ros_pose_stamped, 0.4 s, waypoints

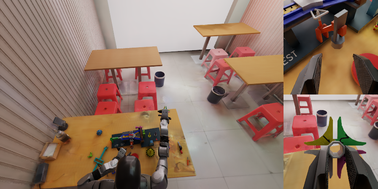R 509 -277 197, 92 -27 -29, -25 -96 9, 19. L 248 54 65, 67 -55 -50, -63 -77 0, 41. Camera -74 -67 1085, 67 -2 -74, -6 -100 -3
right_pose: {position: {x: 0.5085, y: -0.2771, z: 0.1966}, orientation: {x: 0.801, y: -0.077, z: 0.583, w: 0.112}}
right_gripper: {position: 0.0187}
left_pose: {position: {x: 0.2481, y: 0.0537, z: 0.0647}, orientation: {x: 0.816, y: -0.291, z: 0.471, w: 0.169}}
left_gripper: {position: 0.0406}

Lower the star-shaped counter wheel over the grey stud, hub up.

right_pose: {position: {x: 0.4900, y: -0.2176, z: 0.1650}, orientation: {x: 0.849, y: 0.192, z: 0.490, w: 0.040}}
right_gripper: {position: 0.0055}
left_pose: {position: {x: 0.2480, y: 0.0535, z: 0.0646}, orientation: {x: 0.815, y: -0.292, z: 0.471, w: 0.169}}
left_gripper: {position: 0.0407}
